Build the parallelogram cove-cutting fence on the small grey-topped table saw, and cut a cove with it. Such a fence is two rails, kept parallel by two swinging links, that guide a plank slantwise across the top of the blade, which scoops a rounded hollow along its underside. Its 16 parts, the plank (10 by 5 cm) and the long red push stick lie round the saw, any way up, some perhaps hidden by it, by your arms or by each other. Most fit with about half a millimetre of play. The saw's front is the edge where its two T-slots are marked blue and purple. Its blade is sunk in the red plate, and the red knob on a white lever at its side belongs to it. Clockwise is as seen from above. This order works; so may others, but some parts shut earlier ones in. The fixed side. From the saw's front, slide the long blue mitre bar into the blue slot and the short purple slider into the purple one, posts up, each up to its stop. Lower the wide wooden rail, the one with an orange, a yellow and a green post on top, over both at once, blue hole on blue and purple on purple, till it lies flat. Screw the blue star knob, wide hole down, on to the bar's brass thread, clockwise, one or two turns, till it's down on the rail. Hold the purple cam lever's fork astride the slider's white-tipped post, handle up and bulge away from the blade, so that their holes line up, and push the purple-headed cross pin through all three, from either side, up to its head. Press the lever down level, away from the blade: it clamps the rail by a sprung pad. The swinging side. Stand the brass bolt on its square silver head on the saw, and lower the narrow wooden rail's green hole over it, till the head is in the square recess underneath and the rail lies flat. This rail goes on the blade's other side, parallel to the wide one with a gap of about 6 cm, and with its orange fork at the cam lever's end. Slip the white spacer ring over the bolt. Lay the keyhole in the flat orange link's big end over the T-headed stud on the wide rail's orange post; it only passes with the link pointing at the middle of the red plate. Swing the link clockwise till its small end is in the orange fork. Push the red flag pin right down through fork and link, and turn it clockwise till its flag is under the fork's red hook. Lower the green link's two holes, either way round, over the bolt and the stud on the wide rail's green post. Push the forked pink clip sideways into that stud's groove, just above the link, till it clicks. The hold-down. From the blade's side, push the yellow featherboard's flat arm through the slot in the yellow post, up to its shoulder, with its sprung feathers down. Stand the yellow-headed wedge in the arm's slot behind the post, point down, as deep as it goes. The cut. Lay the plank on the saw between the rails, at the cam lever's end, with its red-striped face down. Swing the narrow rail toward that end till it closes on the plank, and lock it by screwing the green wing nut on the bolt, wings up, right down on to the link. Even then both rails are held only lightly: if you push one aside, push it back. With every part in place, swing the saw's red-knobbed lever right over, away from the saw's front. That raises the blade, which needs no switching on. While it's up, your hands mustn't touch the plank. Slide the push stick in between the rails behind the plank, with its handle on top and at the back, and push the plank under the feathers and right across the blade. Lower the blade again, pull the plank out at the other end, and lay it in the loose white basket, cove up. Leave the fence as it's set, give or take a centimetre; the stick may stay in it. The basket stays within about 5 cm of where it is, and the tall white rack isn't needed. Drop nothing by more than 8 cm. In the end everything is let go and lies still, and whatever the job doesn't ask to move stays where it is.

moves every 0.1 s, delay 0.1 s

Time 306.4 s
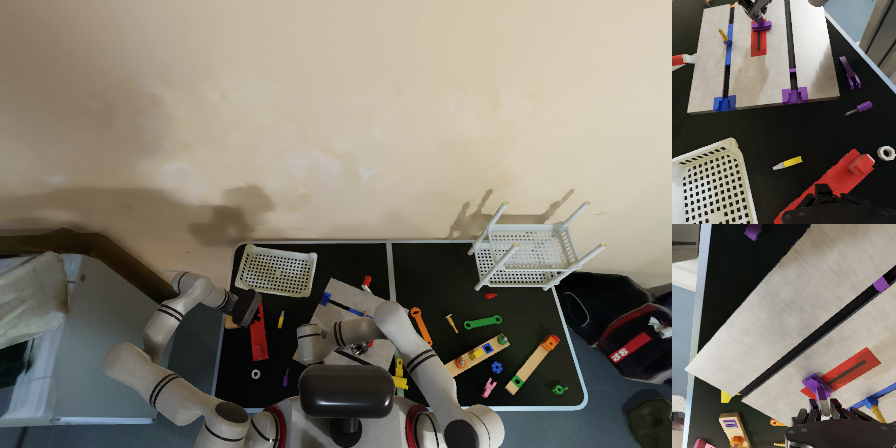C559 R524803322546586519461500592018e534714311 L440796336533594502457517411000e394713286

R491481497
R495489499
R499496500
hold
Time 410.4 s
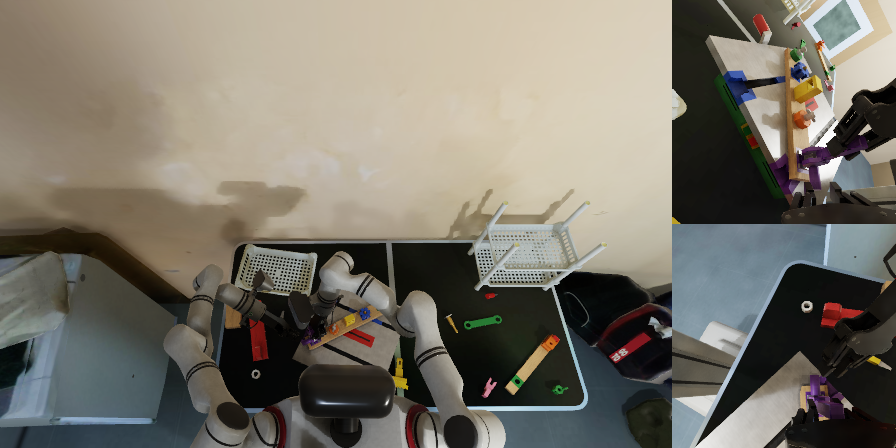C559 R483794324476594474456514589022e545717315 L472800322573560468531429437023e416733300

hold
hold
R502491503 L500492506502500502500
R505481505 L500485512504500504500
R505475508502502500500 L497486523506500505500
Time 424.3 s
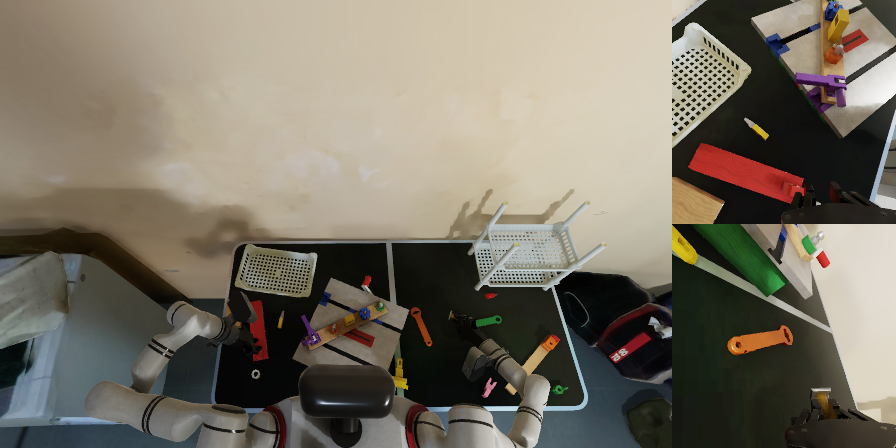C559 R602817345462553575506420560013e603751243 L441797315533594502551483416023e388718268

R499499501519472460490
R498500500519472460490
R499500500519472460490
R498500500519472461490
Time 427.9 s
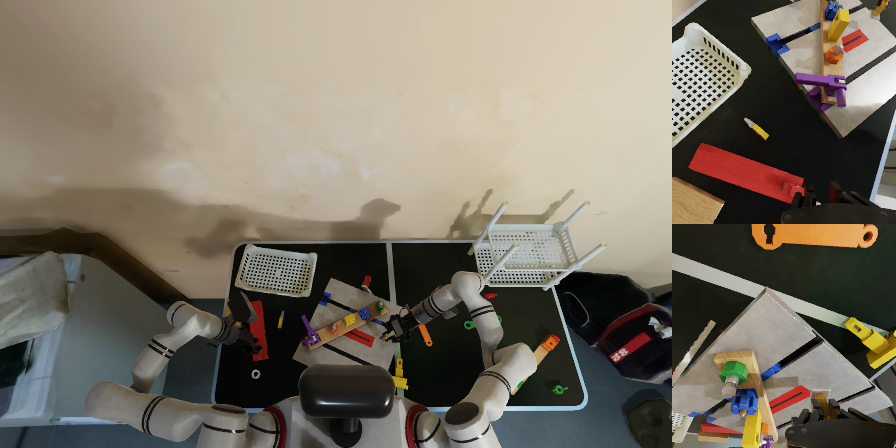C559 R540801323442577474541500409013e602738294 L441797315533594502551483416023e388718268

R499506499
R499507500
R499508500500499500490
R500508500
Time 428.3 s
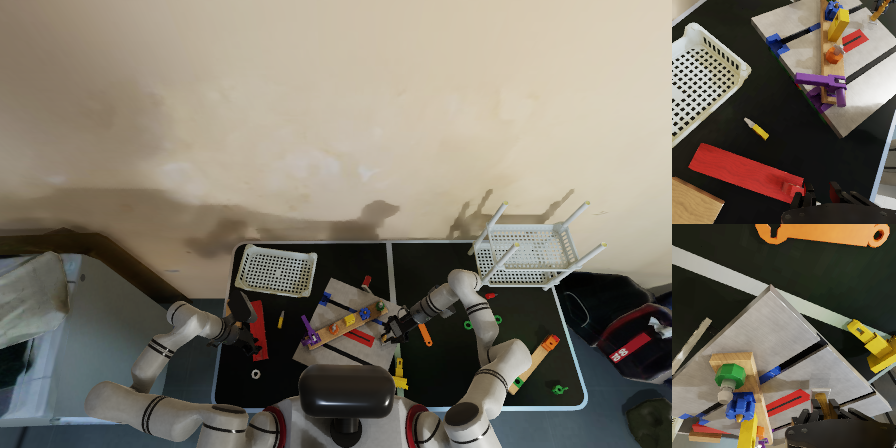C559 R539804322442577472544500410013e600738296 L441797315533594502551483416023e388718268

R500505501
R500503501
hold
hold
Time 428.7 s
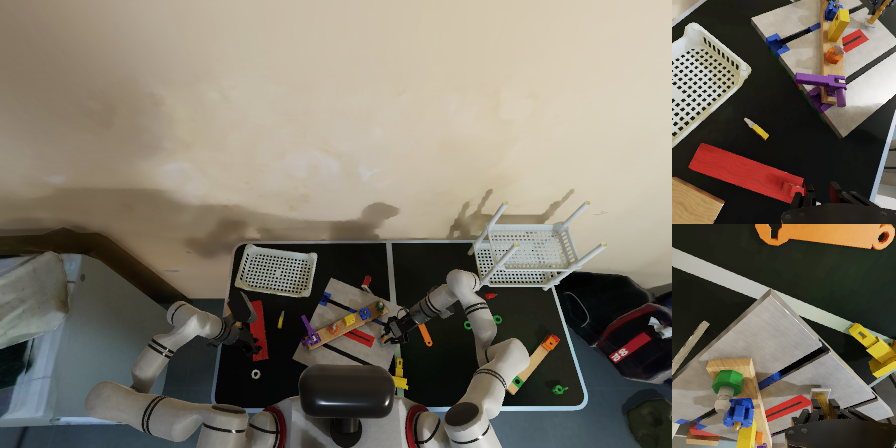C559 R539806322442577471544500410013e599739296 L441797315533594502551483416023e388718268

hold
R499503501
R499505501
R500504501
R500503501
R500503501
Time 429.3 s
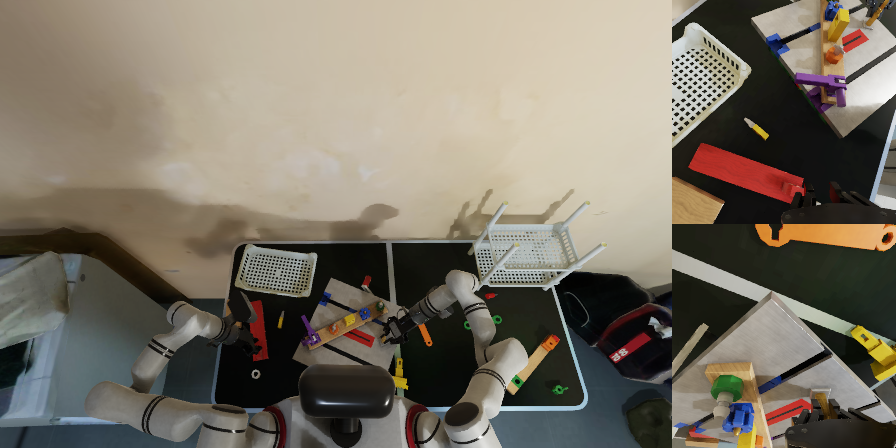C559 R539807323442577471544500410013e599739296 L441797315533594502551483416023e388718268

R499503500
R500500500
hold
hold
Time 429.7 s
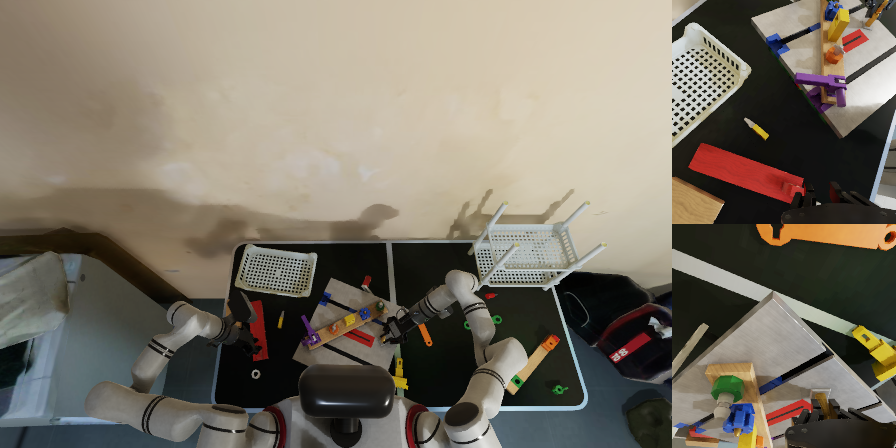C559 R539807323442576471544500410013e599739296 L441797315533594502551483416023e388718268

hold
R500500500500500500514
R500500500500500500513
R500500500500500500511
hold
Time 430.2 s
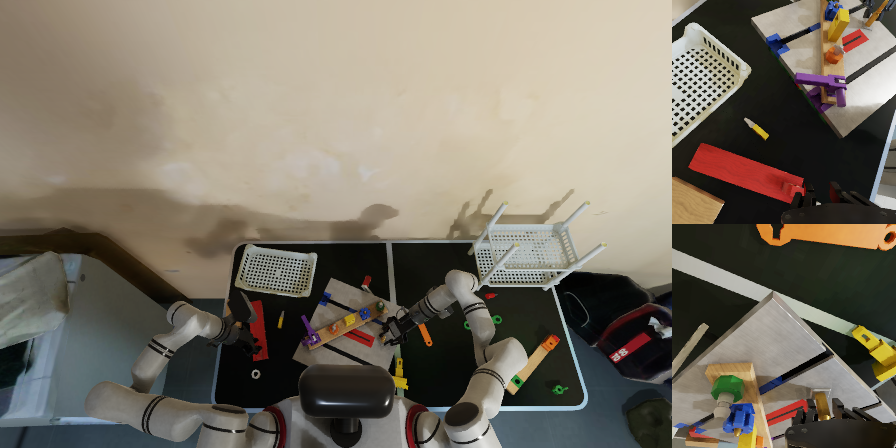C559 R539807323442577471544500410024e599739296 L441797315533594502551483416023e388718268

hold
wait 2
R504495502
R508489504
R513484506
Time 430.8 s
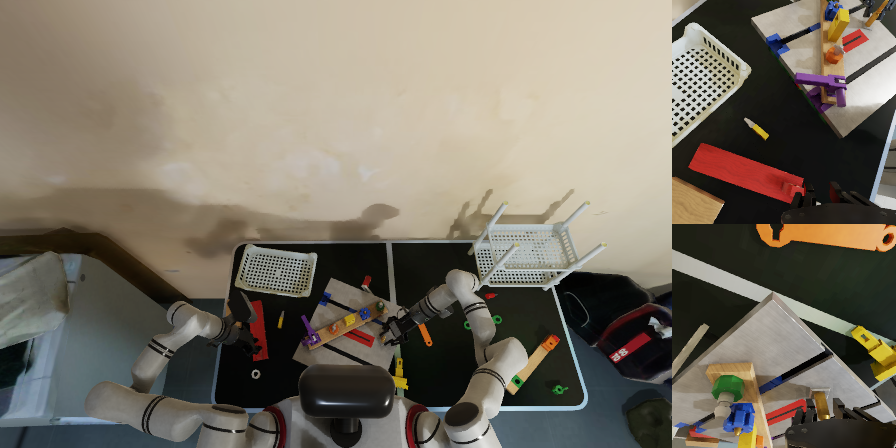C559 R540806323442577471544500410025e599738297 L441797315533594502551483416023e388718268

R514481507
R513484506
R510487505
R506493502
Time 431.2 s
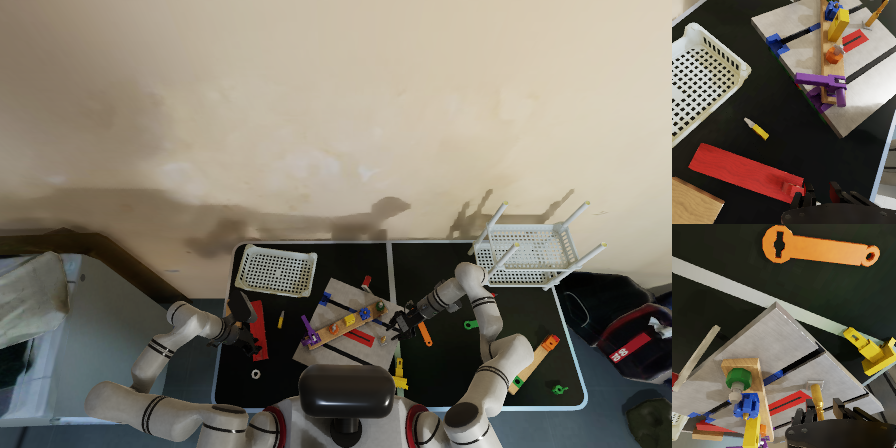C559 R544800326442577471544500410025e601734298 L441797315533594502551483416023e388718268

R502496501
hold
hold
R500492500498503498500
R501486500497506496500
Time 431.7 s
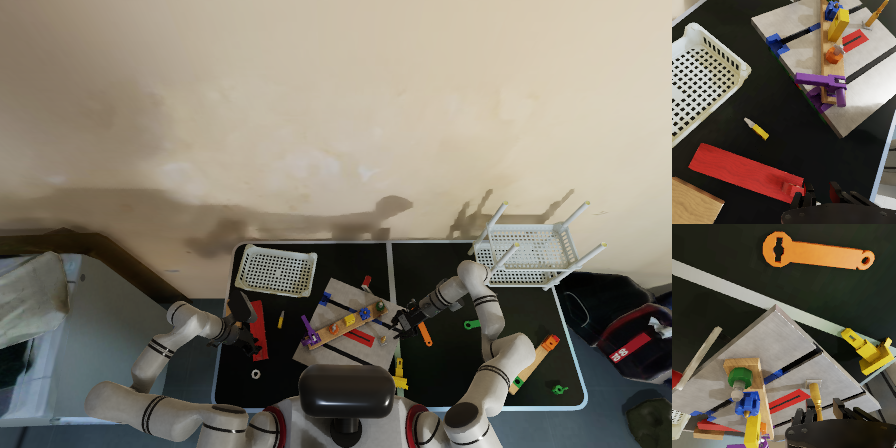C559 R545799326443577471543499410025e601733298 L441797315533594502551483416023e388718268

R504486499496510493500
R509490498494514490500
R513492497494515489500
R516493498494515490500
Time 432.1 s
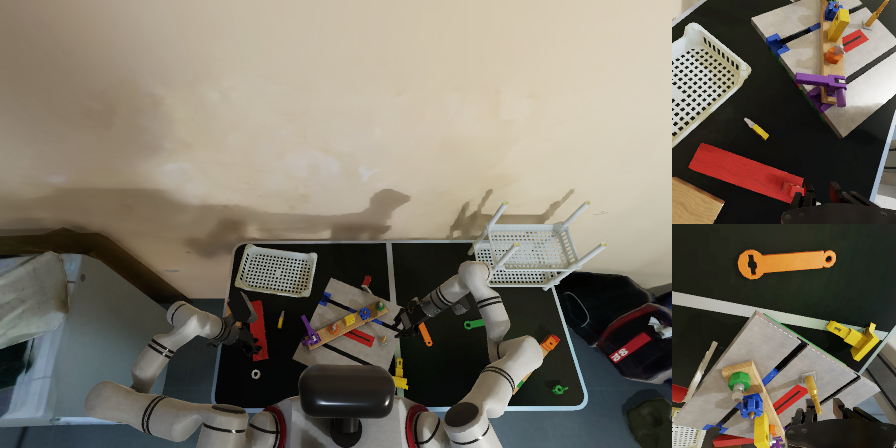C559 R547794326447581475527488404025e605731297 L441797315533594502551483416023e388718268

R520495497494516490500
R522495496495516490500
R525496495495516490500
R527498495495516490500
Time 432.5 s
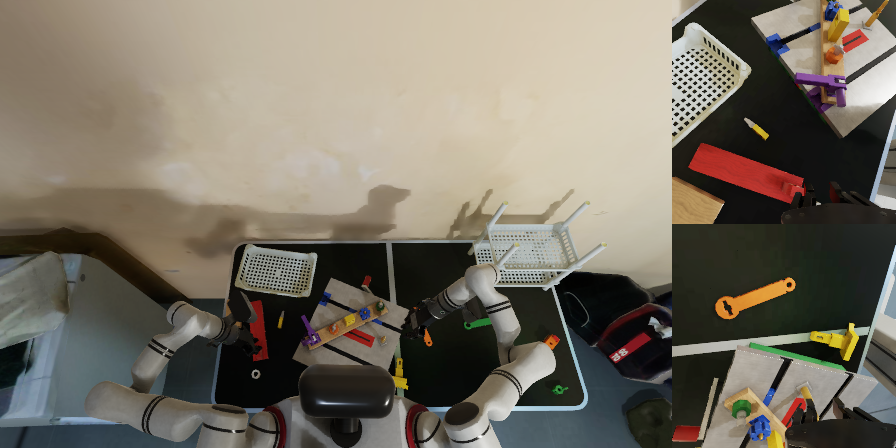C559 R554791325454586480501478403025e610729293 L441797315533594502551483416023e388718268

R530499494496516490500
R531499494496516491500
R534501493496517491506
R535501493497517491506
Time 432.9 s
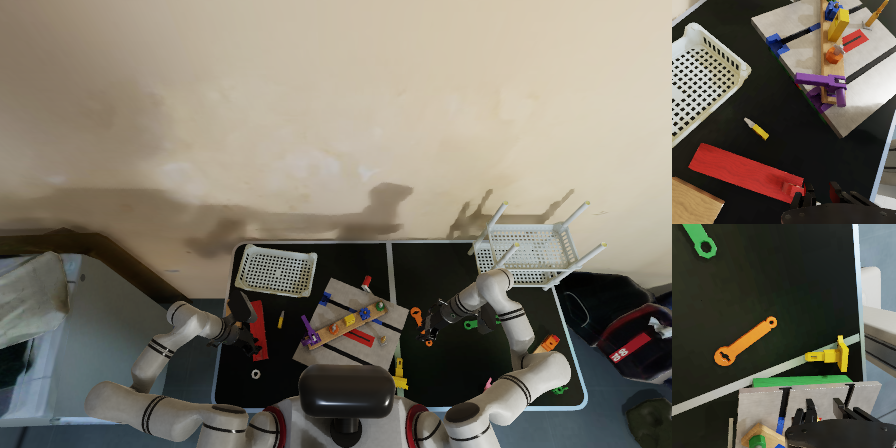C559 R565791323461591484475473407026e615726288 L441797315533594502551483416023e388718268

R537502493497517491505
R538503493497517492500
R538504493498517492500
R538504493498517492500
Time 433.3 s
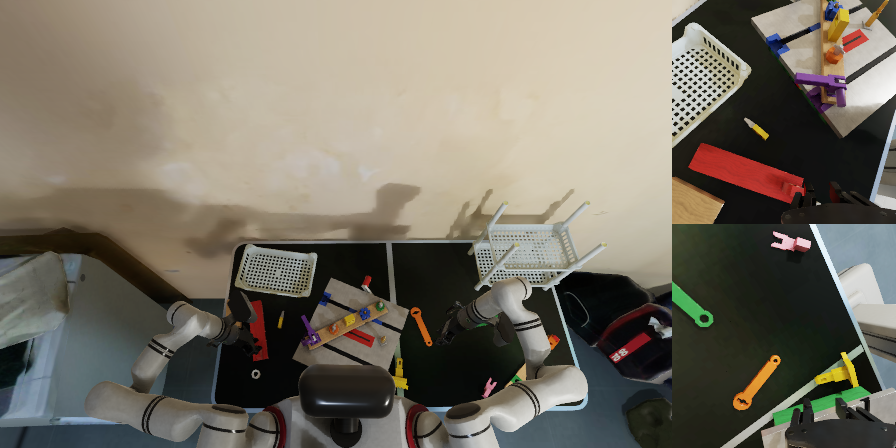C559 R580791321469594489450474418031e620723281 L441797315533594502551483416023e388718268

R537505493499517493500
R537505494499517493500
R537506493499517494505
R537505494500516494505
